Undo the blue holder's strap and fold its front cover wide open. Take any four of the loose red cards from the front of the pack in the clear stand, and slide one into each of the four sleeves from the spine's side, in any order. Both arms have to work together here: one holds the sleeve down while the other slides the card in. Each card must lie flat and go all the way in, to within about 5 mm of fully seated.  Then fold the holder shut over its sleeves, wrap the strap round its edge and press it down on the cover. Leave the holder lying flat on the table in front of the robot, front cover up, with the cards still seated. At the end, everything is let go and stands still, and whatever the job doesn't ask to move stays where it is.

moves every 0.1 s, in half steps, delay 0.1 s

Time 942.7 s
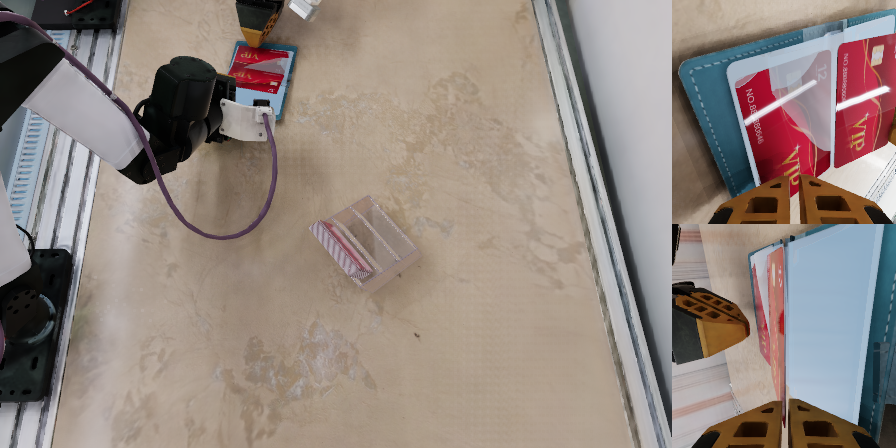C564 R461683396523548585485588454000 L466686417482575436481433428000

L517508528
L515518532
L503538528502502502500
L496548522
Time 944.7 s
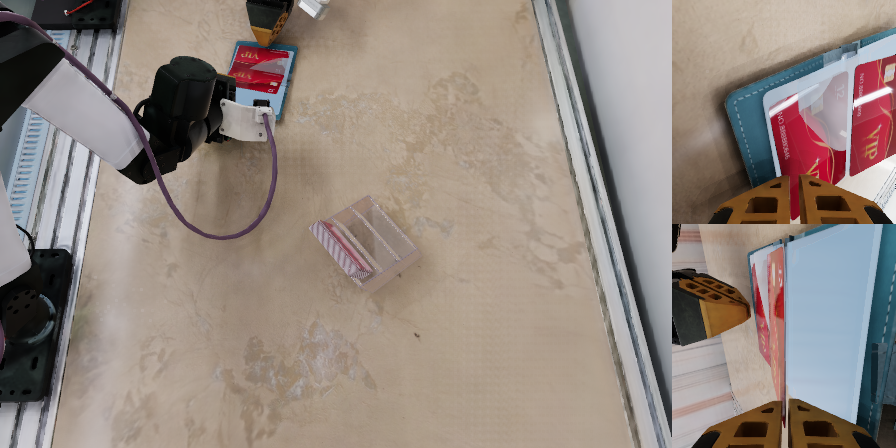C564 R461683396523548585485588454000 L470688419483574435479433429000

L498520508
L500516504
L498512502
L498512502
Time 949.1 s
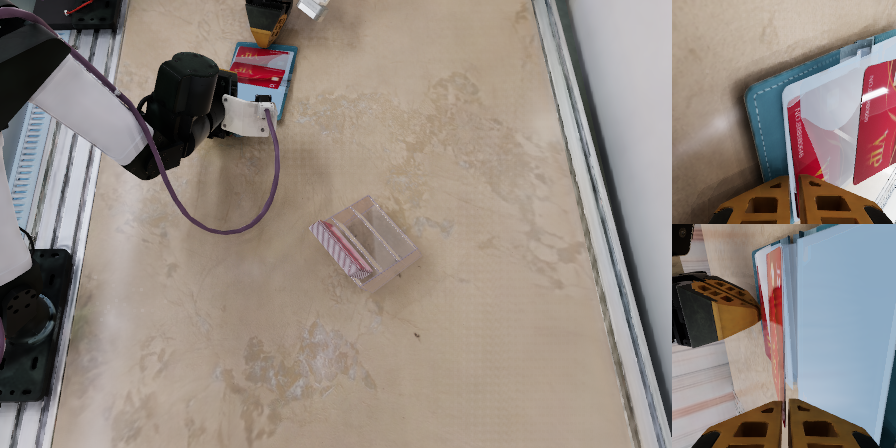C564 R462683398523547585485588455000 L469690420483573434481432429000

R502506500 L492532520518504502500
R502504500 L492532520518504502500
R502504500 L492532520518504502500
R502504500 L492532520518504502500
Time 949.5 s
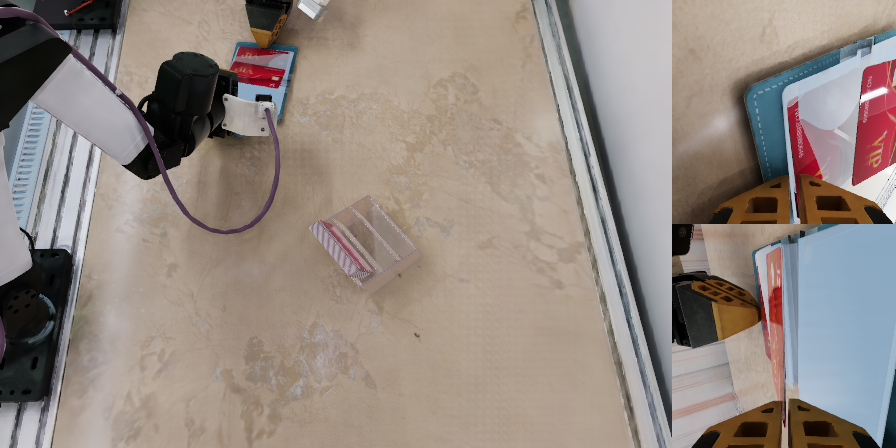C564 R462683398523547585485588455000 L469690420483573434481432429000

R500504500 L492532520518504502500
R502504498 L492532520518504502500
R500504498 L492532520518504502500
R500504498 L492532520518504502500
R500504498 L492532520518504502500
R500504498 L492532520518504502500
R500504498 L492532520518504502500
R500504498 L492532520518504502500
R500504498 L492532520518504502500
R500504498 L492532520518504502500
R502504498 L492532520518504502500
R502504498 L492532520518504502500
R500504498 L492532520518504502500
R502504500 L492532520518504502500
R502504502 L492532520518504502500
R502504504 L492532520518504502500
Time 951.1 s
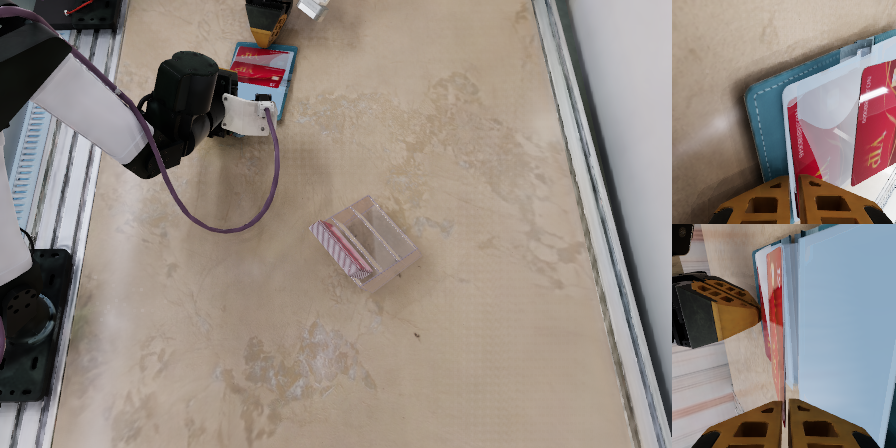C564 R462683399523547585486588455000 L469690420483573434481432429000

R502506504 L492532520518504502500
R502506504 L492532520518504502500
R502504504 L492532520518504502500
R502504504 L492532520518504502500
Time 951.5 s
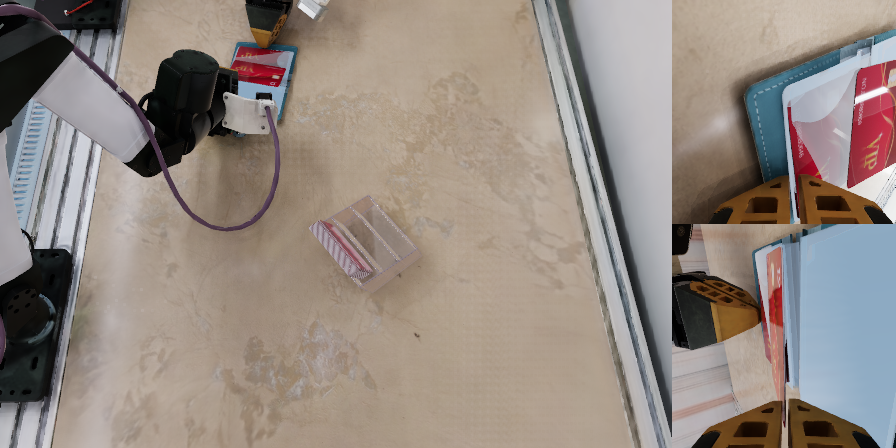C564 R462683399523547585486588455000 L469690420483573434481432429000

R502504506 L492532520518504502500
R502504506 L492532520518504502500
R502504506 L492532520518504502500
R502504506 L492532520518504502500
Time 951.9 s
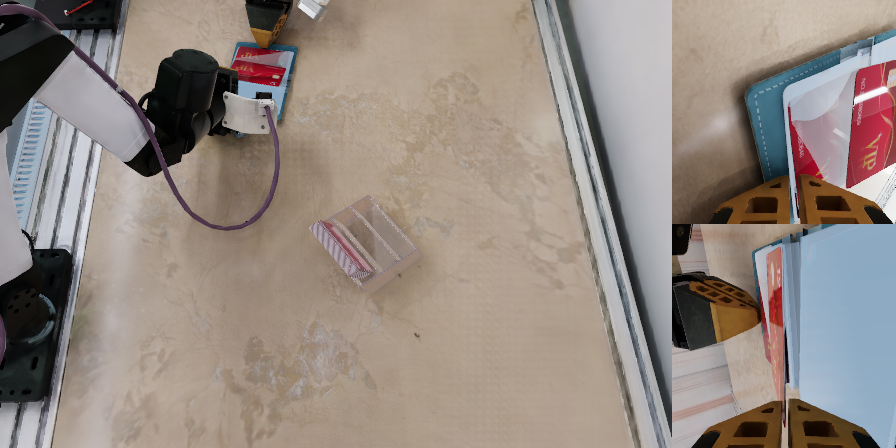C564 R462683400523547585486588455000 L469690420483574435481433429000

R502504504 L492528516516504502500
R502504502 L492526514514504502500
L492524514514504502500
L492524514514504502500
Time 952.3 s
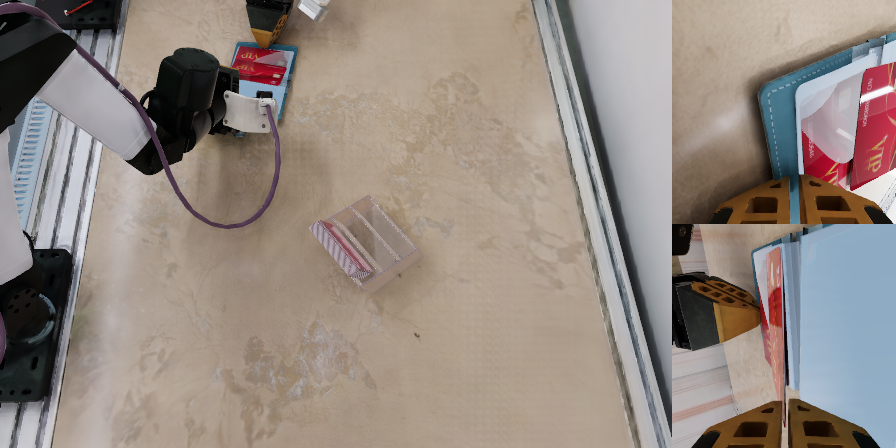C564 R462684400523548585486588455000 L470691421484575435481433428000

L492524514514504502500
L492524514514504502500
R500500498 L492524514514504502500
L492524514514504502500
L492524516514504502500
L492524516514502502500
L492524514514504502500
L492524514514504502500
L492524514514504502500
L492524514514504502500
L492524514514504502500
L492524514514504502500
L492524516514504502500
L494512512510502502500
L498500508504502500500
L498494506502504500500
L498488504500504500500
L500482502
L500476500498502500500
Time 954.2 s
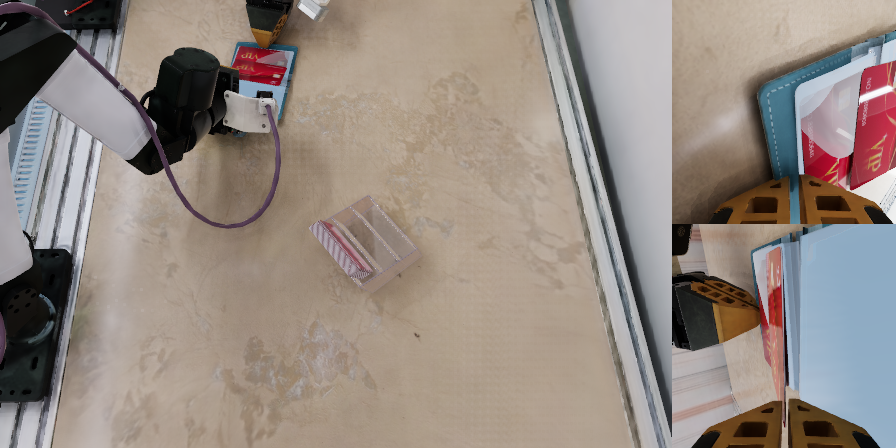C564 R462684400523548585485588455000 L470691421484574435480433428000

L500472500
L500468498
L500464498
L498460496498500502500
L498456496
L500454494
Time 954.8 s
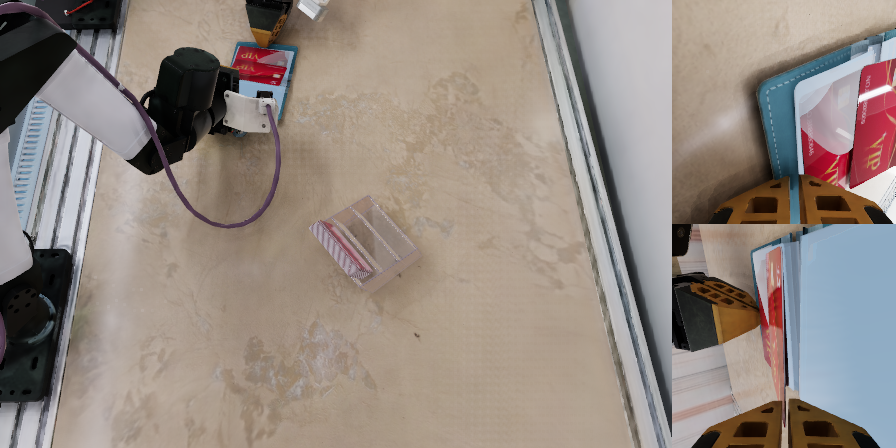C564 R462684400523548585485588455000 L469690421483574435480433428000

L502454490
L506456486498500496500
L506458482
L504460480
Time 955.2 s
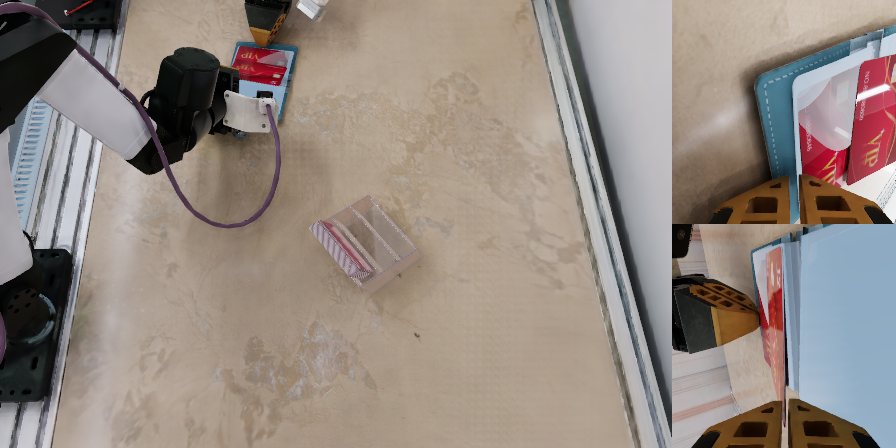C564 R462684400523548585485588455000 L469690421482574435481433428000

L502460474
L503462470498502494500
L503464472496502494500
L502468476496502494500
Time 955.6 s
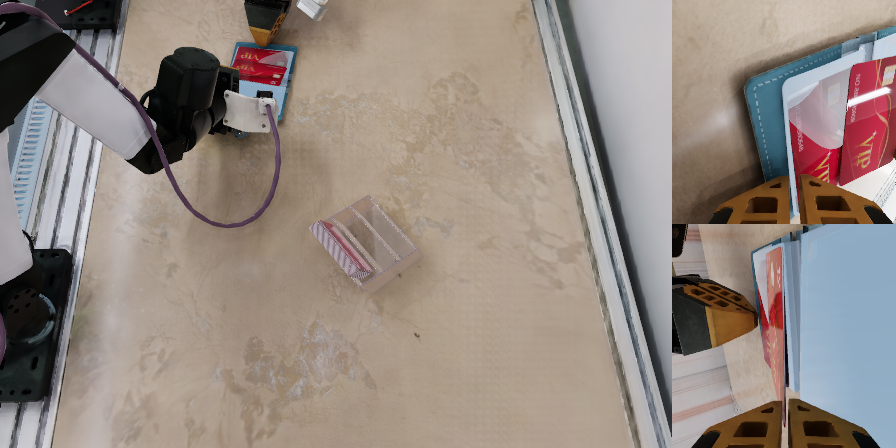C564 R462684400523548585485588454000 L469689420483575436482434427000

L502470482496502496500
L500472484498504496500
L500472484498504496500
L500472484498504496500
L500472484498504496500
L500472484498504496500
L500472484498504496500
L500472484498504496500
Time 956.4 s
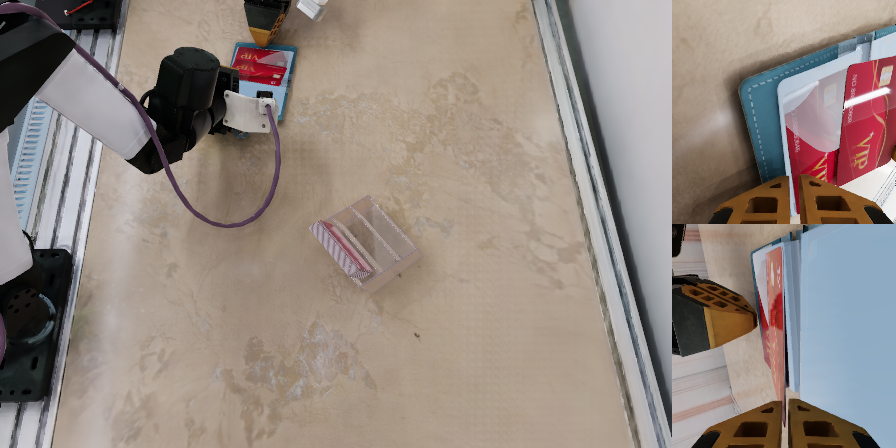C564 R462684400523548585485588454000 L469689419483575436482434427000

L500474486
L502474488
L506482496
L508486504
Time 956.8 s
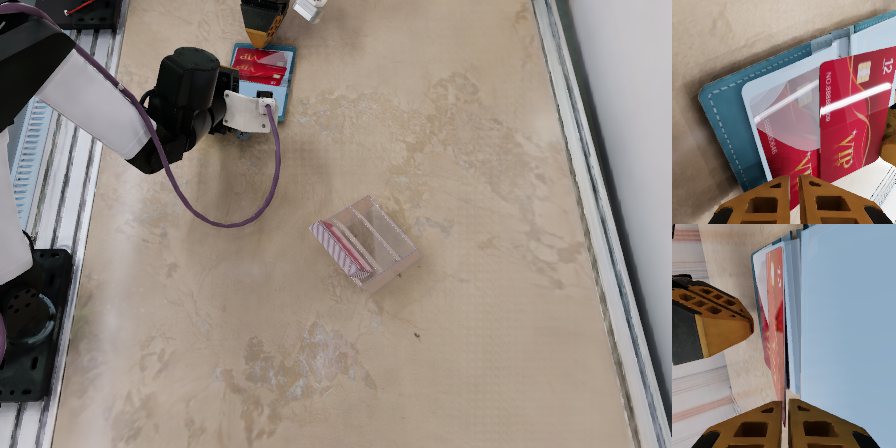C564 R462684400523548585485588454000 L468687417482575437479434428000

L508488504
L508488504
L508488504
L508488504
L508488504
L508488504
L506490504
L504494504
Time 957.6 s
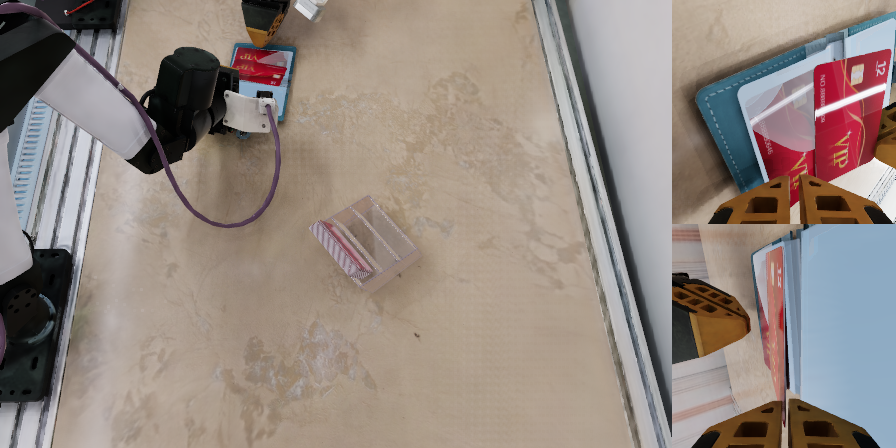C564 R462684400523548585485588454000 L468686417482575436479434428000

L502496502
L502498504
L502498504
L502498504
L502498504
L502498504
L502498504
L502498504
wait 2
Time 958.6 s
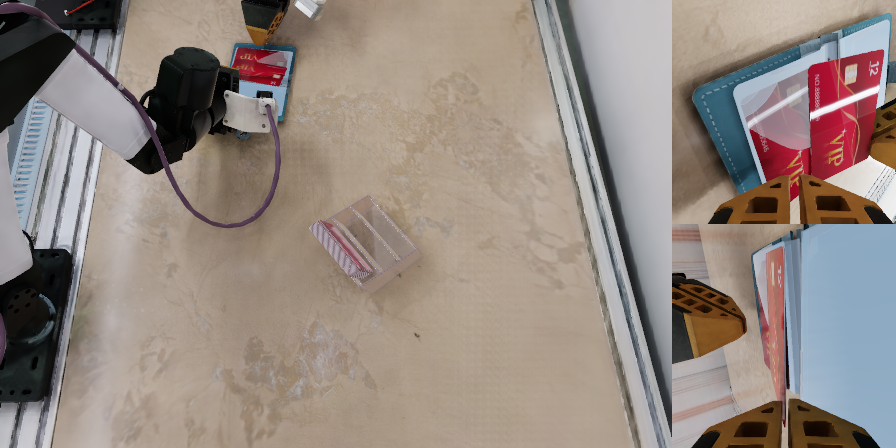C564 R462684400523548585485588454000 L468685417482575436479434428000

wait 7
L500508494
L500516492498498500500
L500518490
L500522488
L498528486
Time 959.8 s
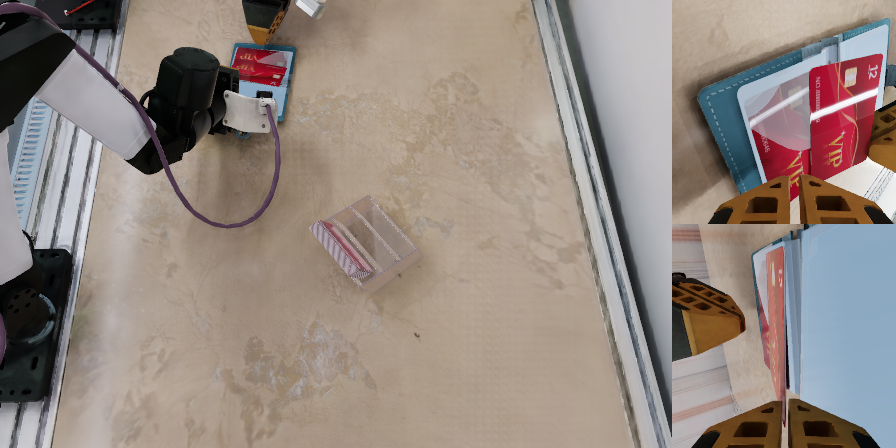C564 R462684400523548585485588454000 L469685417483574435481433428000

L494530488
L492532492
L490534492
L488534492
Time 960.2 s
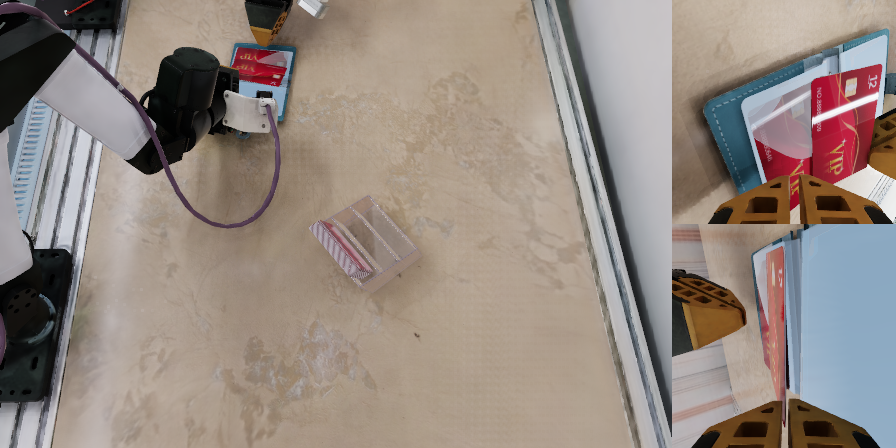C564 R462684400523548585485588454000 L470686417485574435481433428000

L488534492
L486534494
L488530496
L488528498502504504500
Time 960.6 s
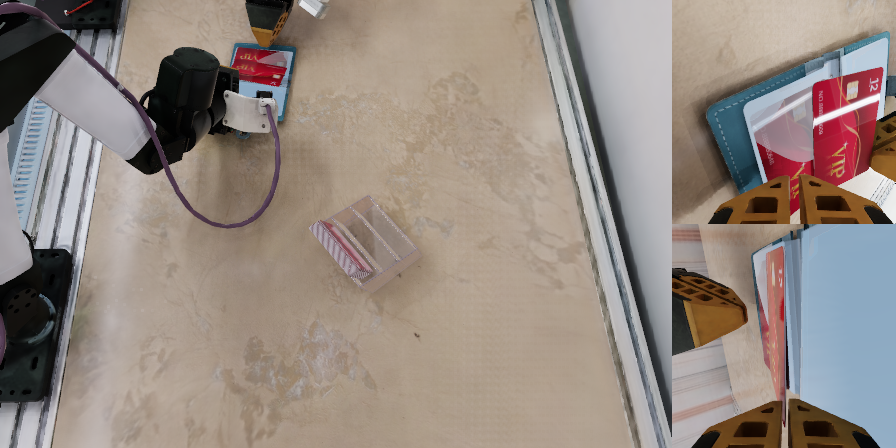C564 R462684400523548585485588454000 L470686417485574435480433428000

L486528498502504504500
L486528496502506504500
L486528496502506504500
L488528498502504504500
L488528498502504504500
L486528498502504504500
L486528496502506504500
L486528496502506504500
L486528496502504504500
L488528498502504504500
L486528498502504504500
L488528498502504504500
L486528496502506504500
L486528496502506504500
L486528496502504504500
L486528498502504504500
L486528498502504504500
L486528498502504504500
L486528498502506504500
L486528496502506504500
L488528498502504504500
L488526498
L488526498
L488526498
L488526498
L488526504506504504500
L490522510510502504500
L494516510508502502500
L498512512510502500500
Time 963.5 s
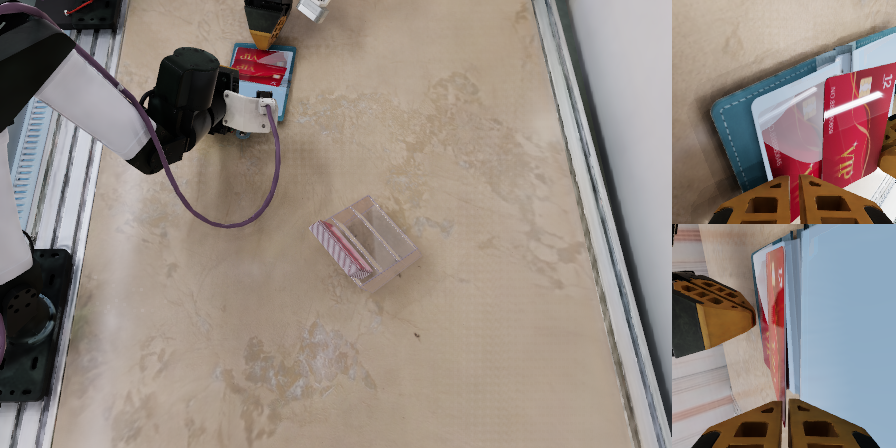C564 R462684400523548585485588454000 L470688417484574435482433428000

L498512514512500500500
L500512518514500500500
L500512520514500500500
L500512520514500500500
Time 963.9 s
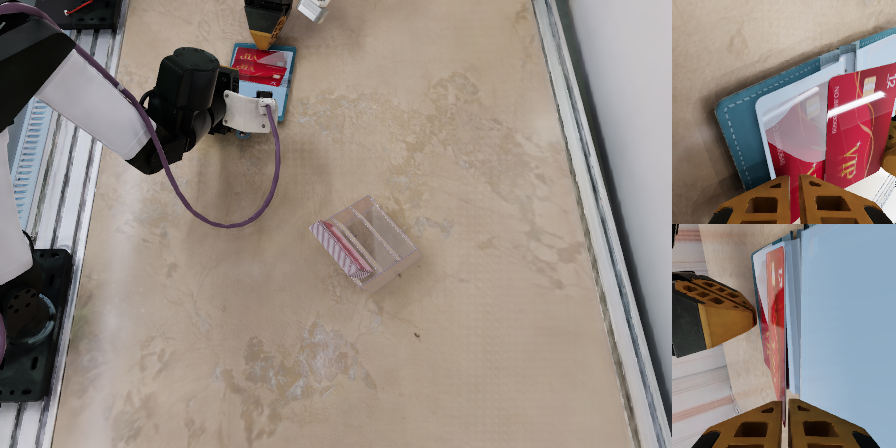C564 R462684400523548585485588454000 L469688417484575436482434427000

L500512518514500500500
L498516514512502498500
L498518512512502498500
L498518514512502498500
L498516514512502498500
L498516514512502498500
L498516514512502498500
L498516514512502498500
L498516514512502498500
L498516514512502498500
L498516512510502498500
L496522514512502500500
L494530514514500500500
L494532516516500502500
L492534516516502502500
L490538516518502502500
L488540516518502504500
L486544516520502504500
L486544518520502504500
L486542518520502504500
L486538516518502504500
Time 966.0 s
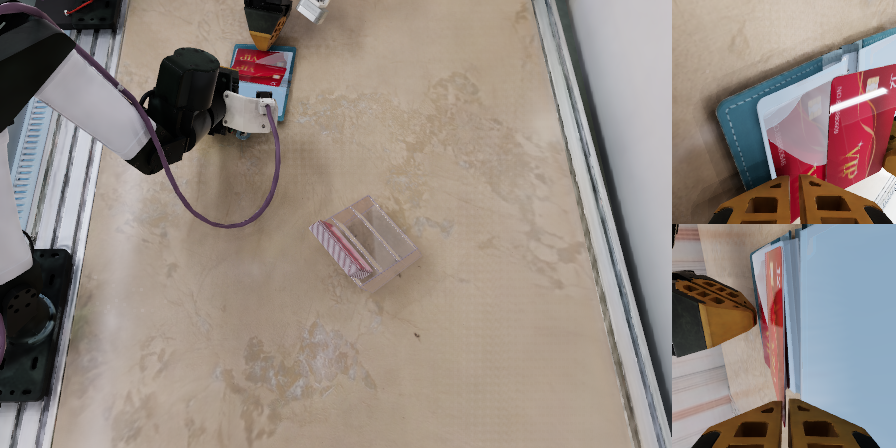C564 R462684400523548584486588454000 L469688417484575436481434427000

L486532516516502504500
L486532516516502504500
L488532516516502504500
L488532516516502504500
L488532516516502504500
L488532516516502504500
L490532516516502504500
L488532516516502504500
L490532516516502504500
R500498500 L488532516518502504500
R500498496502498500500 L490532516518502504500
R500498494502496500500 L488532516516502504500
R500498494500494500500 L490532516516502504500
R500500490500492500500 L490532516516502504500
R498500488500492500500 L490532516516502504500
R498500488500490498500 L490532516518502504500
R498500486498490498500 L488534516518502504500
R496500486498490498500 L488534518518502504500
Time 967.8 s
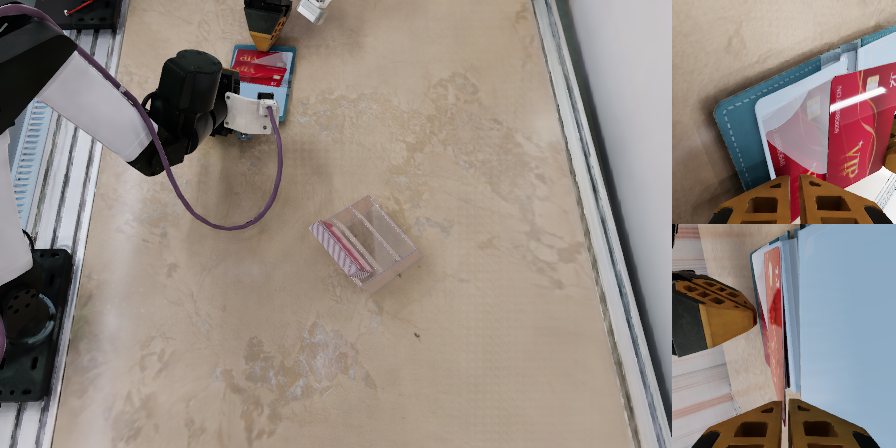C564 R462684399522548585486588454000 L469688417484575436481434427000

R496500484498490498500 L490534518518502504500
R496500484498490498500 L490534518518502504500
R494500482498488498500 L490534520518502504500
R494500482498488498500 L490532520518500504500
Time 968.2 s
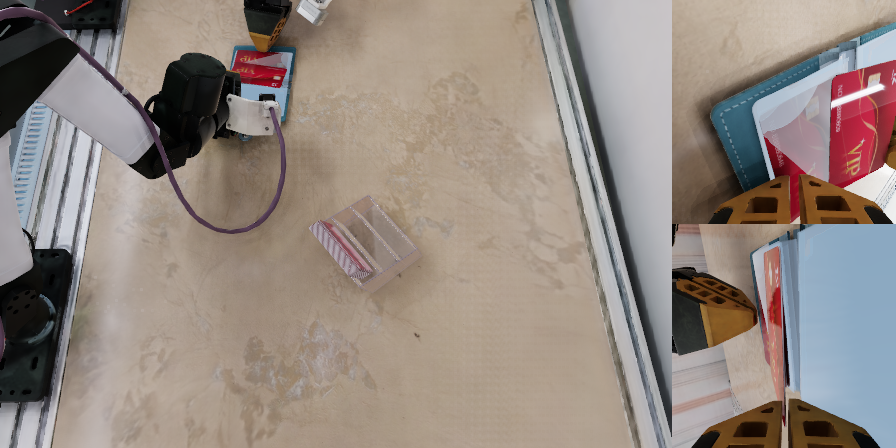C564 R462684399520548586487588454000 L469688416484575436481434427000

R494500482498488498500 L490534520518500504500
R494502484496490498500 L490534520518500504500
R494502486496492498500 L490534520518500504500
R492502488496494498500 L490534520518500504500
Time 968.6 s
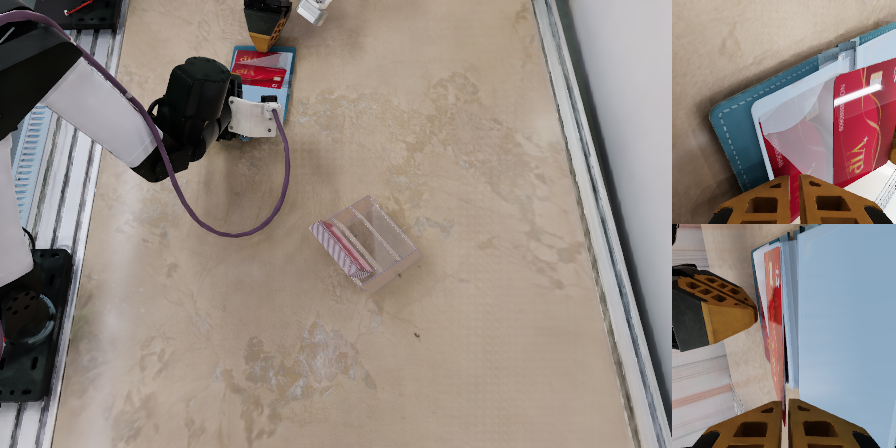C564 R462684398518547587488588455000 L469688416484575436481434427000

R494502488496494498500 L490534520518502504500
R494502488496494498500 L490534520518502504500
R494502488496494498500 L490532520518502504500
R492502488496494498500 L490532520518500504500
R494502488496494498500 L490532520518500504500
R494502490496494498500 L490534520518500504500
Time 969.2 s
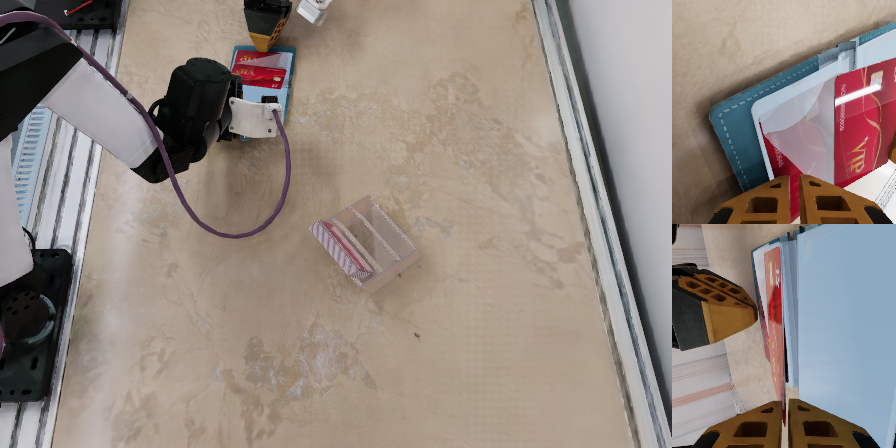C564 R462684398517547587488588455000 L469688416484575436481434427000

R492502490496494498500 L490532520518502504500
R492502490496496498500 L490532520518502504500
R494502490496496498500 L490532520518502504500
R494502490496496498500 L487544528522502504500
R494502492496496498500 L483556532526504504500
R494502492496496498500 L483556532526504504500
R494502492496496498500 L481564538530504505500
R494502492496496498500 L477568540532506507500
R494502492496496498500 L477568542532506507500
R494502492496496498500 L479572544534506505500
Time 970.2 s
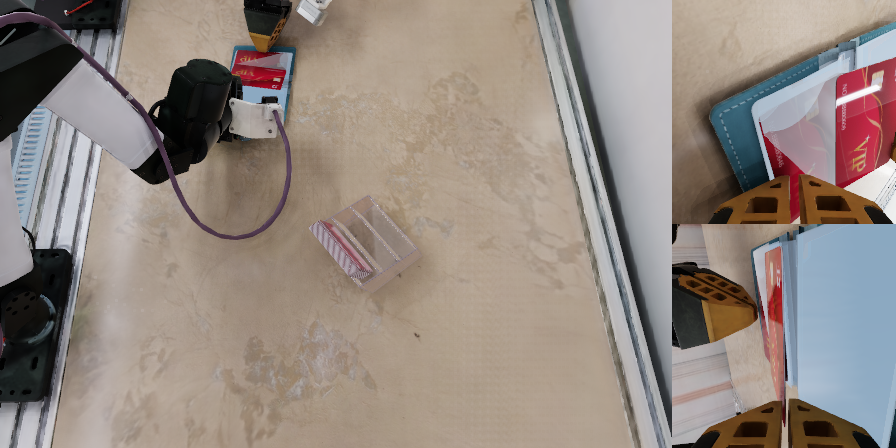C564 R462684397517547587489588455000 L469688416484575436481434427000

R494502494 L477578546536506507500
R496504496 L477582550538508505500
R496504498 L477580550538508505500
R496504498 L477580548538508505500
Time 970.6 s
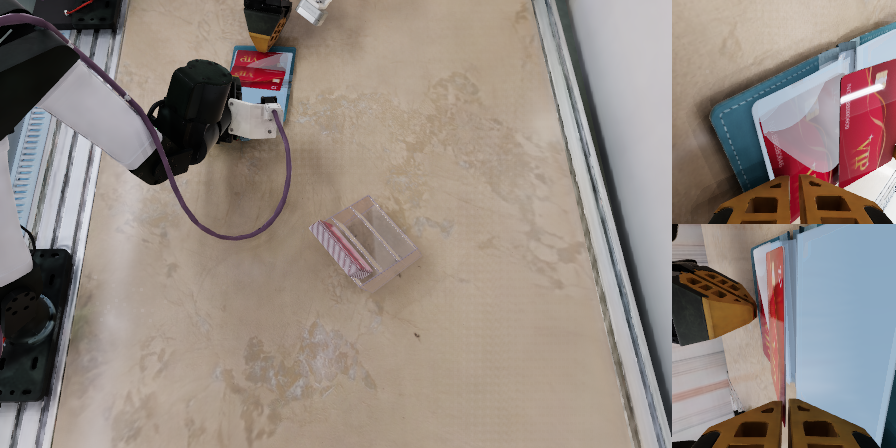C564 R462684396517547587490588454000 L469688416484575436481434427000

R496504498 L477576548538506507500
R496504498 L479572546536504507500
R496504498 L479572546536504507500
R496504498 L479572546536506507500
R496502498 L479572546536506507500
R496502498 L479572546536506507500
R496502500 L477572546536504507500
R498504500 L477572546536506507500
R498504500 L479572546536506507500
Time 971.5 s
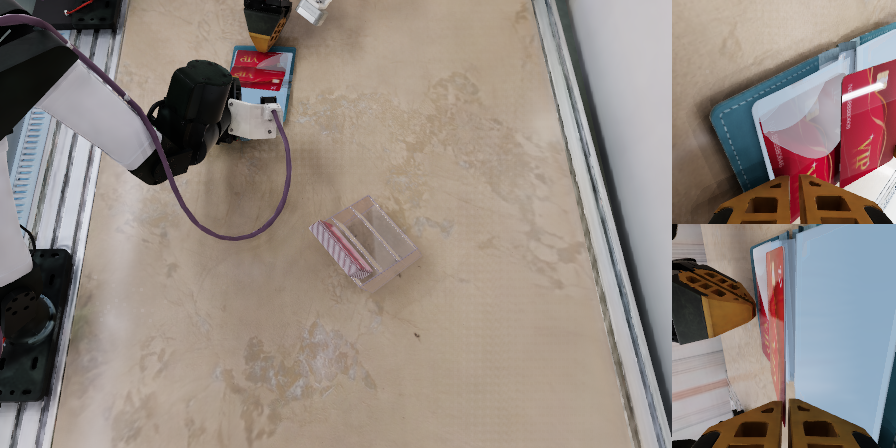C564 R462684396516548586490588453000 L469688416484575436481434427000

R498502500 L479572546536506507500
L479572546536506507500
R498502500 L477572546536506507500
L477572546536506507500
L477572546536506507500
R498502500500500502508 L479572546536506507500
R496502498 L479572546536504507500
R496504498 L479572546536506507500
R496502498 L479570546536506507500
R498500498500498498500 L479572546536506507500
R498500498 L477572546536504507500
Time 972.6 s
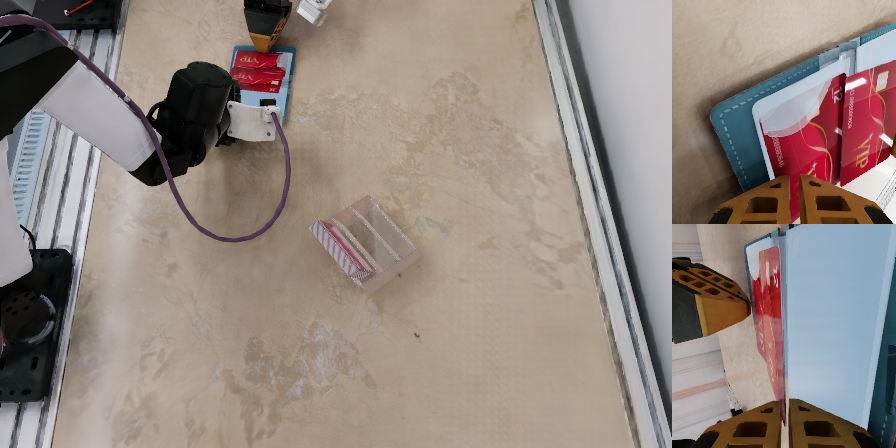C564 R461684396516548586490587453001 L469688416484575436481434427000

R496500496 L477572546536504509500
R496500496 L479572546536506507500
R496500496 L479570546536506507500
R498500496 L477572546536504507500
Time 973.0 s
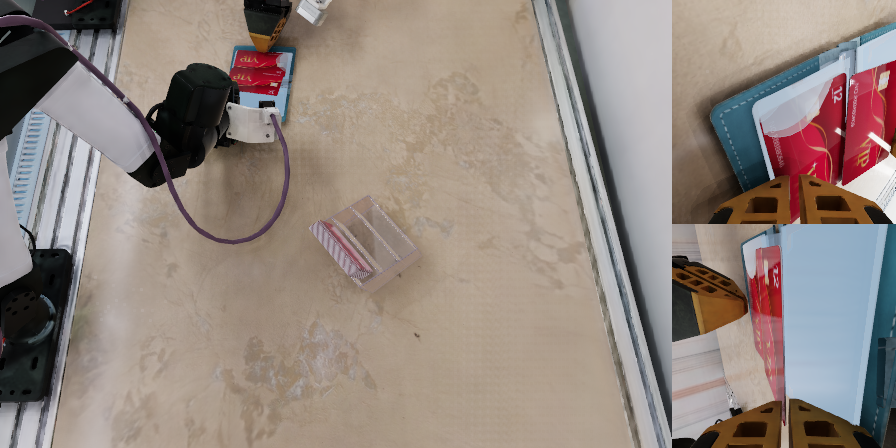C564 R461685395516549586489587452001 L469688416484575436481434427000

L477572546536506507500
L479572546536506507500
R504494502504500494500 L479572546536506507500
R504494504504500494500 L479572546536504507500
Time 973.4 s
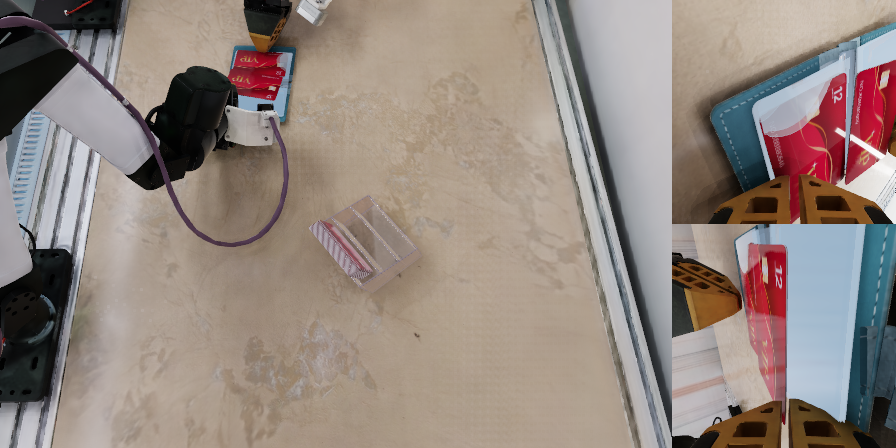C564 R460685394515549586488587452001 L469688416484575436481434427000

R504494504504500494500 L477572546536504507500
R506494504502500494500 L479572546536506507500
R506494504502500494500 L479572546536506507500
R506494504502500494500 L479570546536506507500
R506494504502500494500 L477572546536504507500
R506494504502500494500 L477572546536506507500
R506494504502500494500 L479570546536506507500
R506494504502500494500 L479570546536506507500
R506494504502500494500 L479572546536506507500
R504494504 L477572546536504509500
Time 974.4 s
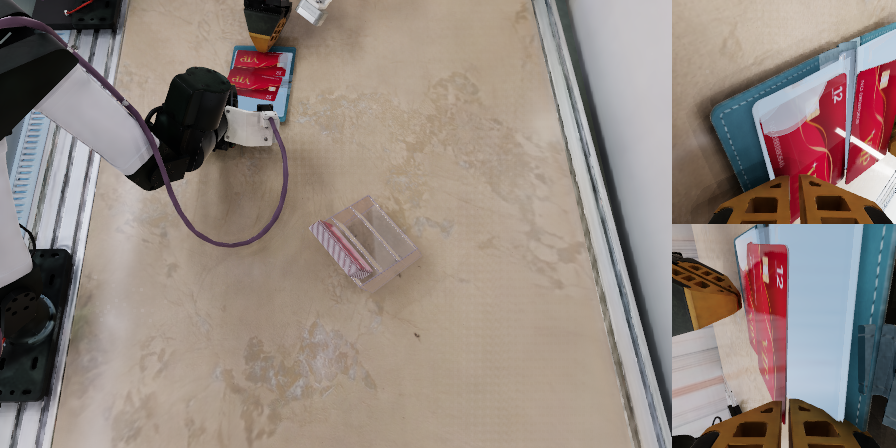C564 R460685394515549586489587452001 L469688416484575436481434427000

R504494504 L477572546536504509500
R504494504 L477572546536506507500
R506494504 L477572546536506507500
R506494504 L477572546536504507500
R504494504 L479570546536504507500
R504494504 L479570546536506507500
R504494504 L479570546536506507500
R506494504 L479570546536504507500
R504494504 L477572546536504509500
R504494504 L477572546536506507500
R504494504 L479570546536506507500
R504492504 L479570546536506507500
R504488504 L479570546536506507500
R504486504502500498500 L477572546536504509500
R504484504 L477572546536506509500
R502482504500500500500 L477572546536506509500
R504480504 L477572546536504509500
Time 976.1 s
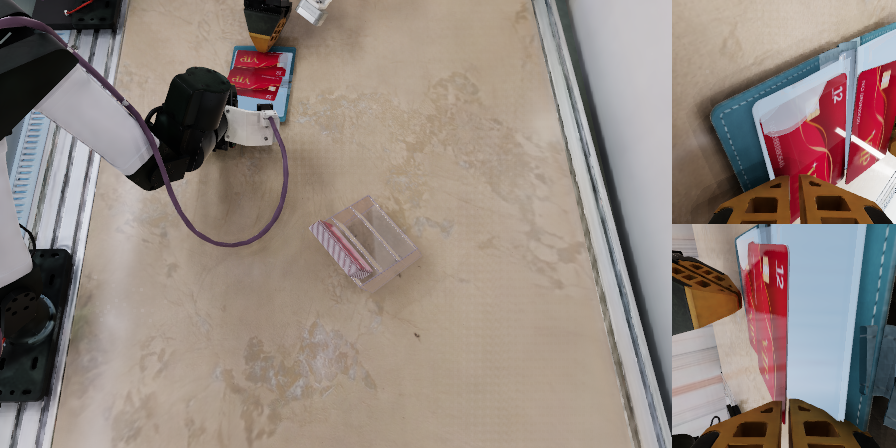C564 R460685394515549586490587452001 L469688416484575436481434427000

R504480504 L475572546536504509500
R506482506 L475572546536504509500
R506482508 L477572546536506509500
R506482508 L479570546536506507500
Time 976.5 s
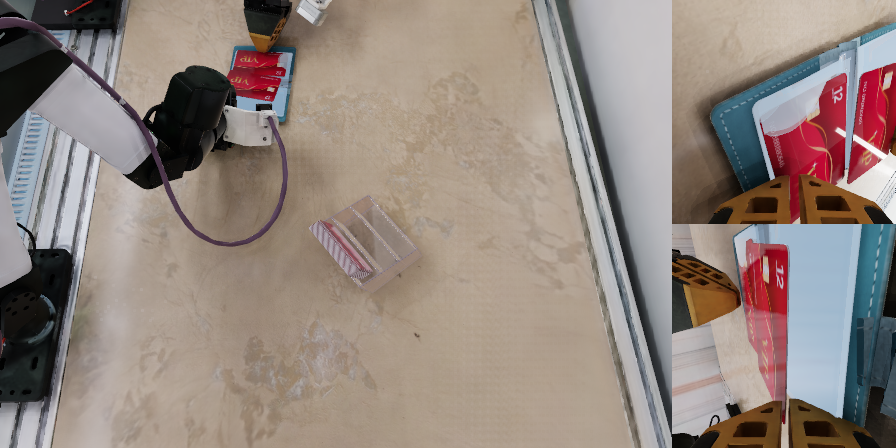C564 R460685394514550585489586451001 L469688416484575436481434427000

R508482508 L477572546536504507500
R508482506 L475572546536504509500
R508482508 L479570546536504507500
R506482508 L479570546536506507500
R508482508 L479570546536506507500
R506482508 L479570546536506507500
R508482508 L477572546536504509500
R508482508 L477572546536504509500
R508482508 L477572546536504509500
R508482508 L477572546536506507500
R506482508 L477572546536506507500
R508482508 L479570546536504507500
R508482508 L479570546536504507500
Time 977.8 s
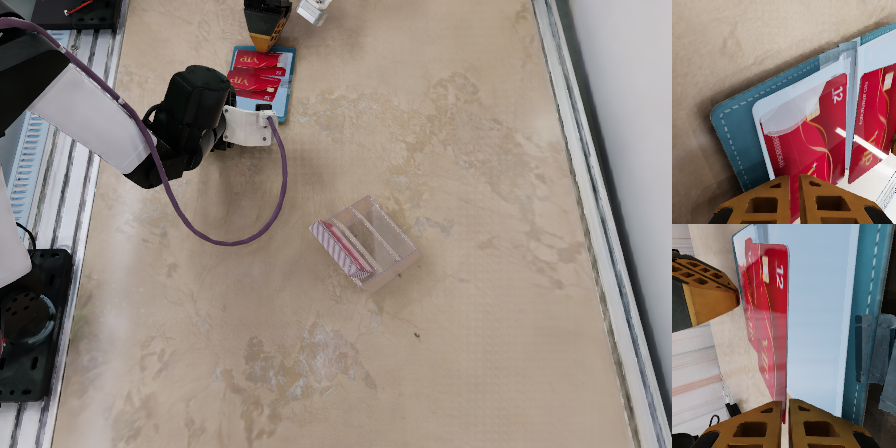C564 R459685393514551585489586450001 L469688416484575436481434427000

R508482508 L479570546536506507500
R508482510 L479570546536506507500
R508484510 L479570546536504507500
R510484510 L477572546536504509500
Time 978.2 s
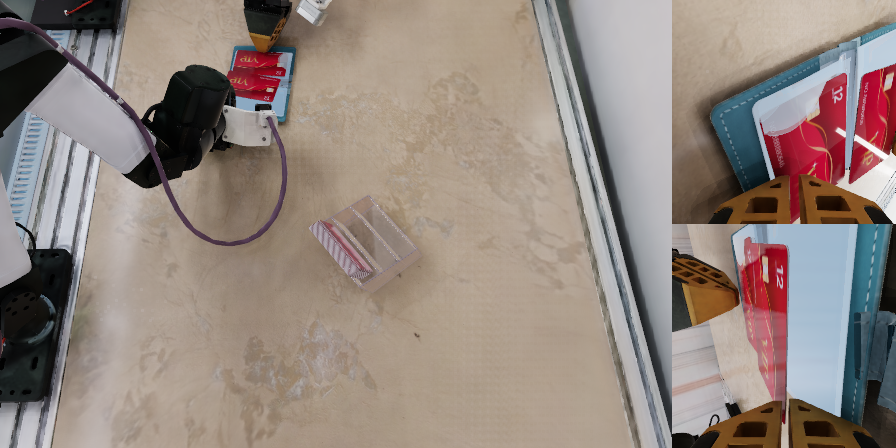C564 R459685393514551585488586450001 L469688416484575436481434427000

R510482510 L477572546536506507500
R510482510 L479570546536504507500
R508484510 L479570546536506507500
R508484510 L479570546536506507500
R510484510504498496490 L479570546536504507500
R512484508504494496500 L477572546536504509500
R512486508504492496500 L477572546536504507500
R512486508504492498500 L479570546536506507500
R508488510504490498500 L479570546536506507500
R506488510504488500500 L479570546536506507500
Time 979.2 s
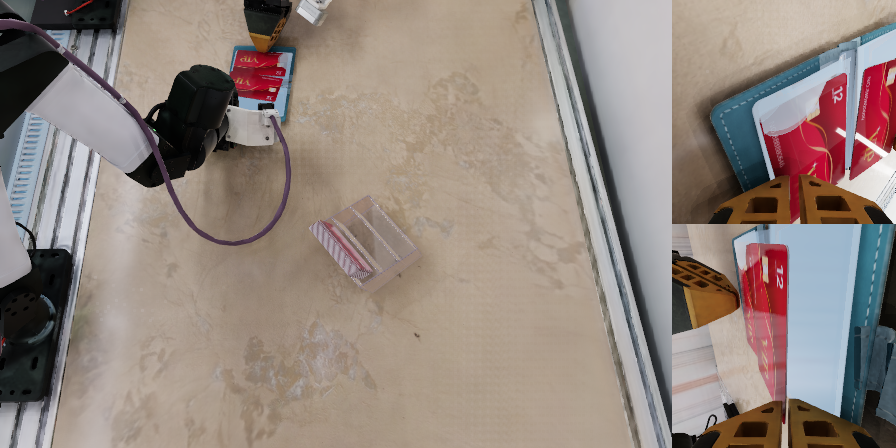C564 R460685393513552585490586449000 L469688416484575436481434427000

R506488510504486500500 L477572546536504509500
R506490510506486500500 L477572546536504509500
R504492510506486500500 L477572546536504509500
R502494508504486500500 L477572546536506507500
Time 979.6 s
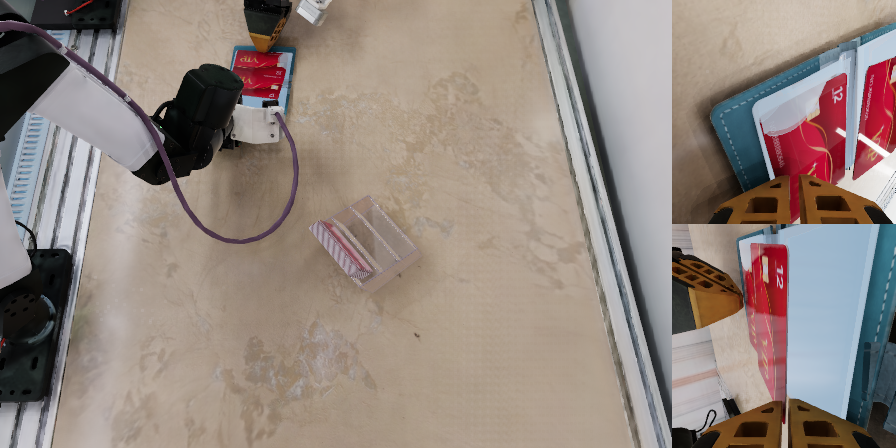C564 R461684393510551585492586449000 L469688416484575436481434427000

R500496508504488502500 L477572546536506507500
R500498508504492502500 L479572546536506507500
R500498510504494502500 L479570546536504507500
R502498510504494502500 L479570546536504507500
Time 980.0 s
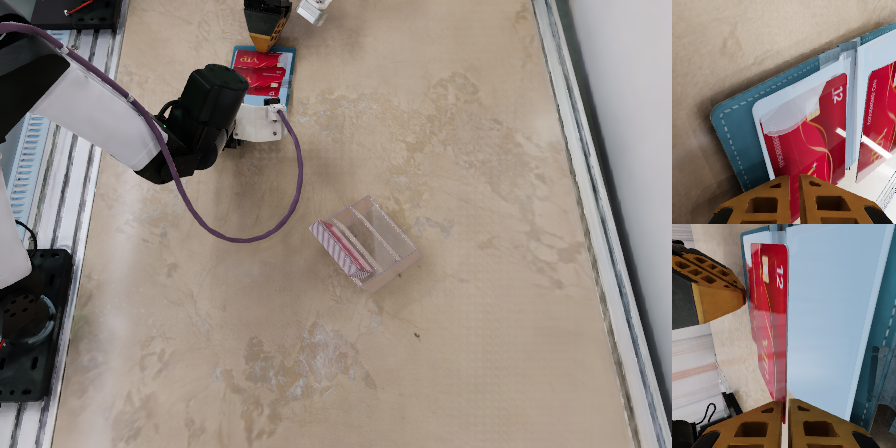C564 R461684393508551586494586449000 L469688416484575436481434427000

R502498510504494502500 L479570546536506507500
R502498510504494502500 L479570546536506507500
R502498510504496502500 L479570546536506507500
R502498510504496502500 L477572546536504509500
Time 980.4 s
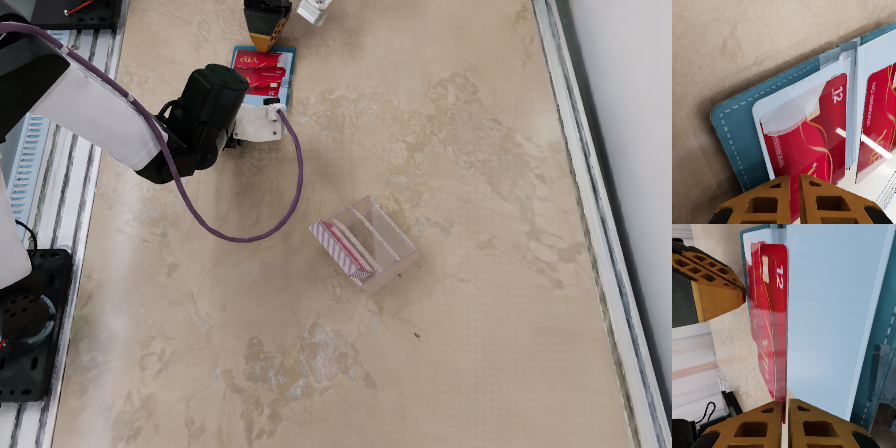C564 R461684393507551586495586449000 L469688416484575436481434427000

R502500508 L477572546536504509500
R502502506 L477572546536506509500
R502502506 L477572546536506507500
R502502506 L475572546536504509500
R502504506 L475572546536504509500
R502502506 L479570546536506507500
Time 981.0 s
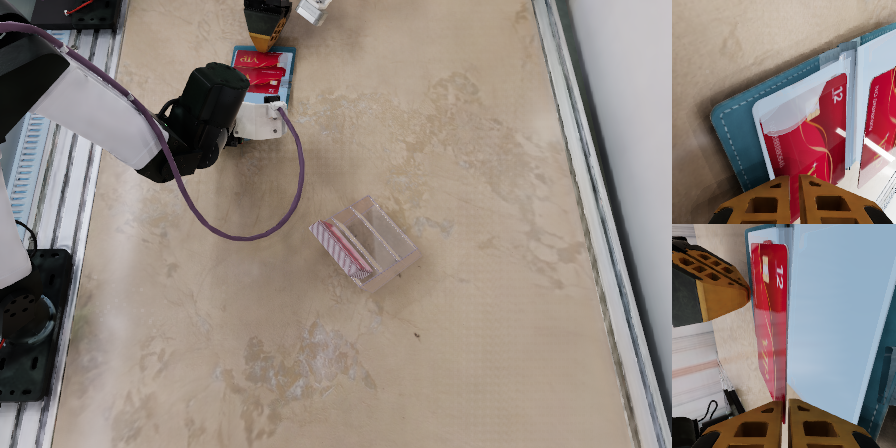C564 R461683394507551586495586450000 L469688416484575436481434427000

R502504504 L479570546536506507500
R502502504 L479570546536504507500
R502502504 L477572546536504509500
R502504502 L477572546536506507500
R502504502 L479570546536504507500
R502504502 L479570546536504507500
R502504502 L479572546536504507500
R502504504 L479570546536506507500
R502504504 L479570546536506507500
R502502504 L479570546536504507500
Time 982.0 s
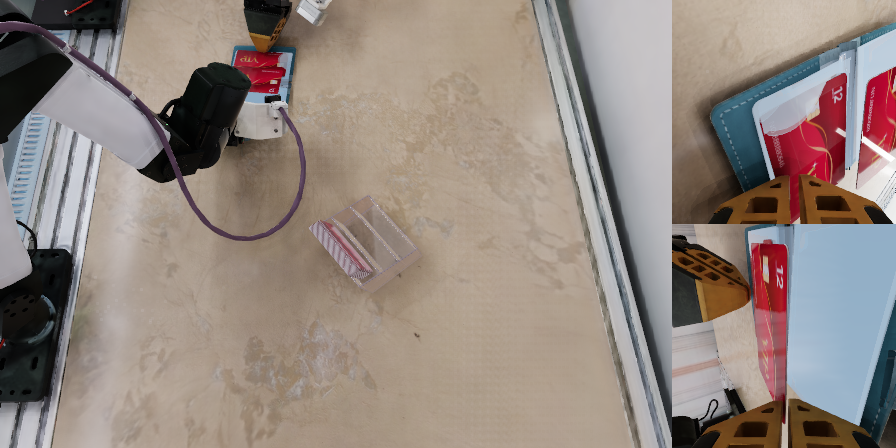C564 R461683394506550586495586450000 L469688416484575436481434427000

L477572546536504509500
R502498504 L477572546536506507500
R504498504498500500500 L479570546536506507500
R504500504496500500500 L479570546536506507500
R504500504492500502500 L479570546536504507500
R502500502490500502500 L477572546536504509500
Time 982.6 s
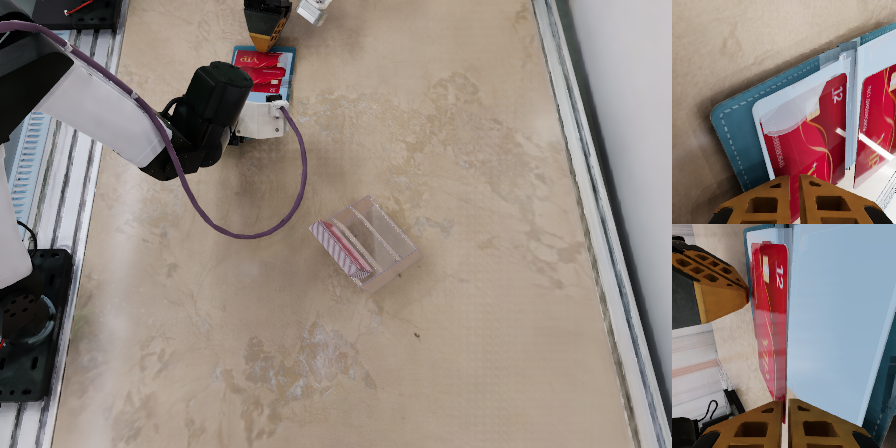C564 R462683394505551586494586449000 L469688416484575436481434427000

R502500502488500500500 L477572546536506507500
R502500500488500500500 L479570546536506507500
R504496498488500498500 L479570546536504507500
R504496496486502498500 L479570546536504507500
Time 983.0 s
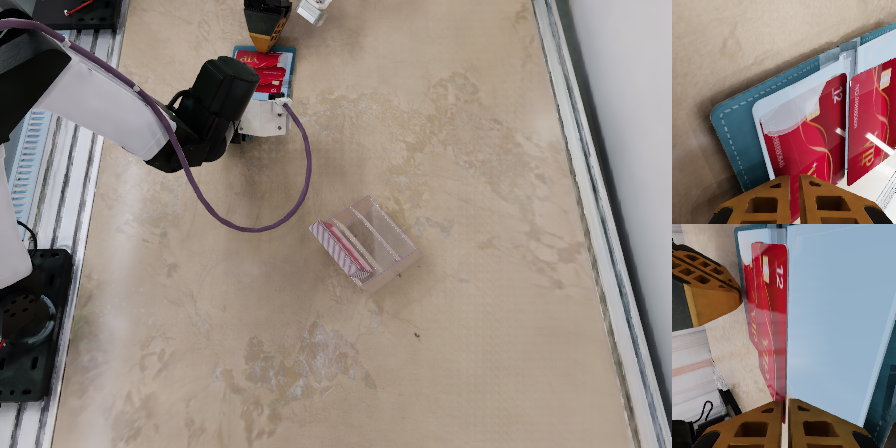C564 R462684395503555584494584446000 L469688416484575436481434427000

R502496496486502498500 L477572546536506507500
R500494494484504498500 L479570546536506507500
R498494492484504498500 L479570546536506507500
R498494492484504498500 L479570546536504507500
